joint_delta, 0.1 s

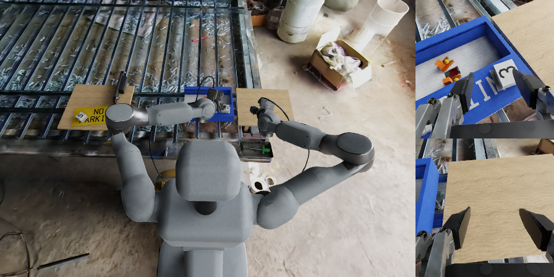R joints 68 33 -115 113 131 0 43, 615 -293 200, 76 -9 -64, -11 -99 0, 66. L joints -35 -67 70 -96 -128 20 -51, 632 -72 204, 65 -28 -70, -39 -92 0, 51. Camera -197 8 1206, 51 -1 -86, 2 -100 3

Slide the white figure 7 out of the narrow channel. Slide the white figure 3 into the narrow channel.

R495511505502507508507501 L493573517489579564644501
